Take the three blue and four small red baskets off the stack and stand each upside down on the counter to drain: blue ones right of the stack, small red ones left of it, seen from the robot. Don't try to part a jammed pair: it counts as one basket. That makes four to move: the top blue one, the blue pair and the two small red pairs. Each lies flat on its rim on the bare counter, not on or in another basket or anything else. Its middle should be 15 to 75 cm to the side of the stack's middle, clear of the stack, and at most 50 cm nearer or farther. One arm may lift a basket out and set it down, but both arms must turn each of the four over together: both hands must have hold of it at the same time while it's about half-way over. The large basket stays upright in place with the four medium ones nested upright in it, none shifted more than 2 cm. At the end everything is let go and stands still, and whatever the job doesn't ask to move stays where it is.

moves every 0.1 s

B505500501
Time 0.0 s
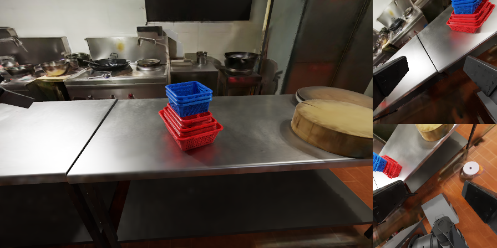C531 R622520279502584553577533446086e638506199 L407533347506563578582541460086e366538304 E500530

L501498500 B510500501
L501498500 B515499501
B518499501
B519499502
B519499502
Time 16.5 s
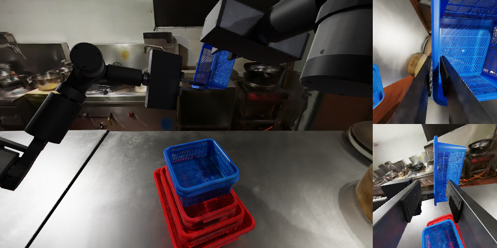C530 R520518367480532593594532509036e571489238 L512547387593525528515407534010e411563315 E500530

R495509517501500501500
R493511523502500501500
R493510520
R495507516
R497503509500500500464
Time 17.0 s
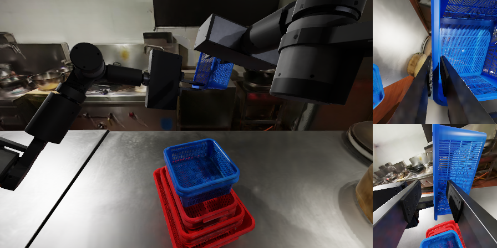C530 R518523377480530593594533510024e564492245 L512547387593525528515407534010e411563315 E500530

R499502503500500500464
R500501501500500500489
R500500501e505498504
R499499500e505498503
hold
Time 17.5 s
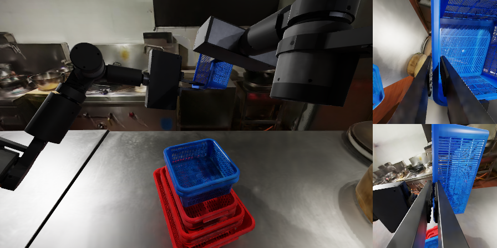C530 R517523377480530593594532510003e565492246 L511547387593525528515407534010e411564315 E500530

hold
R500500500501499497499 L502499500501498497492
R500500500502498493499 L505500501502497493492
R500499500504495486499 L510501503504495486492
R501499500505493480499 L514501504505493480492
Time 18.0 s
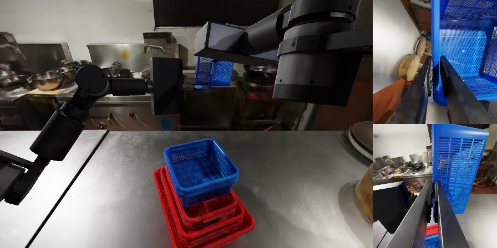C530 R518523378480530593597516516003e565492247 L515547388593508535497405531010e410576314 E500530

R501499500505493478499e514496509 L515501505506493478492
R500499500506492478499 L517500505506492477492
R500499501506492478499 L516498505506492477492
R500499500506493478499 L515497505505492478492
R500499500504495486499 L511498504503495485526
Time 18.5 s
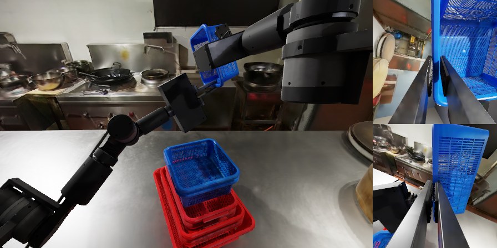C530 R518523377480530593592473529003e570491250 L523546390582467546455413518017e420596305 E500530

R500499500502497492499e510498508 L507499501502497491526
R500499500501499495499e509498507 L503498501500499495510
hold
hold
hold
R501500500 L493503495
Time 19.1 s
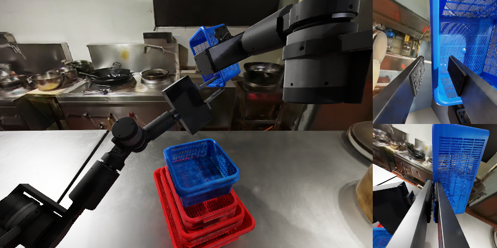C530 R518523378480530593590468530003e573491252 L525545390579462547449416517035e424597303 E500530

R502500501 L485507490
R509508503499502496499 L477513484500502504500
R516517505498504492499 L471517479500504508500
R527528509497507487498 L476514478501508516500
R536537511497509482499 L482511478501511522500
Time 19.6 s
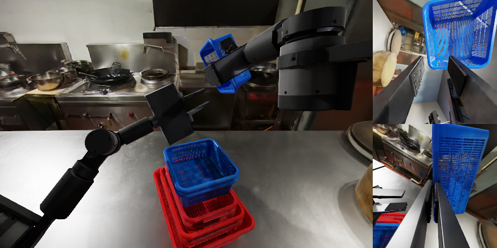C530 R527532380492536593586455524003e572492255 L513552379589476538466408522035e407602304 E500530

R541542512496509481498e497507519 L485507479501511525500
R543545512496509480499e498509523 L487508479500511526500
R544546512496509481499 L488508477499511526500
R545544512496508481498 L488509477499509527500
R545544512496507482498 L488509476499507527500
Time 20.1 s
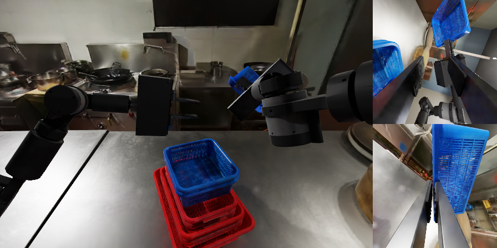C530 R549554386519541589570431517003e569497265 L507557367596519520514404523035e395583313 E500530

R544544511496507483498e499517528 L487509476498506527500
R545544511496506483498e504518531 L487511475497505527500
R546544510496505484499 L487511474497503527500
R546543510497504485499 L488513473498501528500
R546543510496503486499 L488514473499500528500
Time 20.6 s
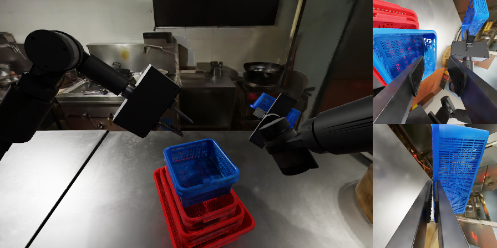C530 R576581391543538582545412518003e569509281 L498566353571570512566429524035e401556316 E500530

R546543509496503487499e515525532 L487514473500499528500
R546542508496502487498e519527533 L487516472501498529500
R547543508495502488499 L487517472501497529500
R546543508496501490499 L488516472501495528500
R539543506497500492499 L490514476501495523500
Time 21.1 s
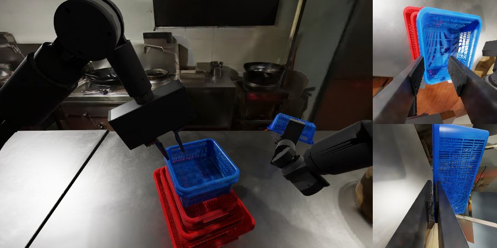C530 R601604395553534577526406524003e575525295 L490575338525595517591471528035e417540311 E500530

R532543504497500493499 L492512480501496519500
R520543503497500495498e512534519 L494507487501497513500e525499493
R512544501498500497499e511535517 L498504492500499507500e517504497
R507537500 L499502497500500503500
R501530499
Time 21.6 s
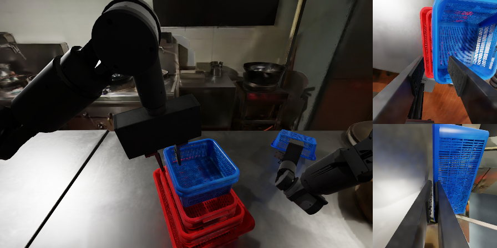C530 R609625396555534576520406527003e579541303 L488578333508598519594486531035e426538308 E500530

R500518500500500500540
R500510499500500500540
R500504500500500500540
R500501500500500500540
R500499500500500500528
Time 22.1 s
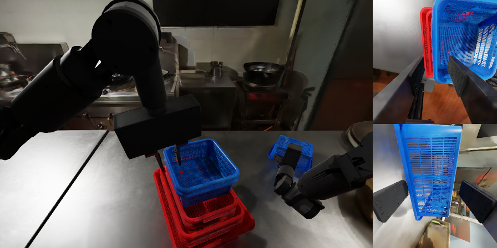C530 R609629396556534576520406527081e579545304 L488578333508598519594486531035e426538308 E500530

R500500500500500500508
hold
hold
hold
R495496492 L500506502
R491493485 L500513504
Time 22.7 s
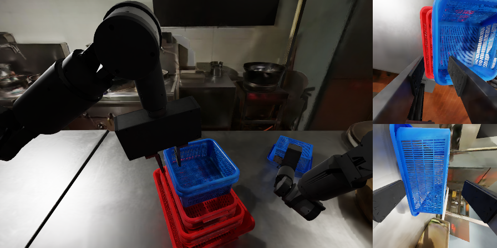C530 R608628394556533576520406527086e578543303 L488580333508598519594487530035e426539309 E500530

R485482477 L501522506499501500500
R480472470 L501529508
R483462478e502463487 L501525507
R489455485e509461486 L501519504e502521504
R495466491 L501510502500500500466e504517502
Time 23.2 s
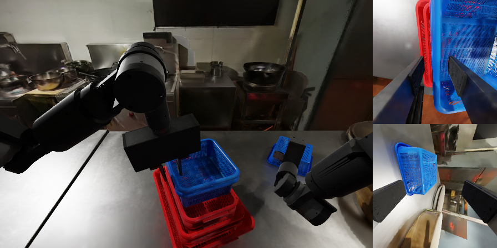C530 R599611383555533576520406527086e576528297 L488592337508598519594487531023e425548311 E500530

R497478496 L500504501500500500466
R499490498 L500501500500501500489
R500497500 L500499500500500500490
L500499500500500500490
hold
R496493498499499504500 L500494500
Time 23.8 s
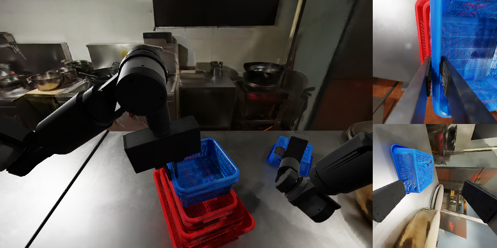C530 R599607381555534576521406527086e578522294 L488592337508598519594487530012e425549311 E500530

R492487496499498507500 L500488500
R483472492499496515495 L503478506500500496490
R474461488498495522495 L506469512501499491490
R468449487499495527487 L511468521501498485490
R464444486499495530488 L515469529501498480490
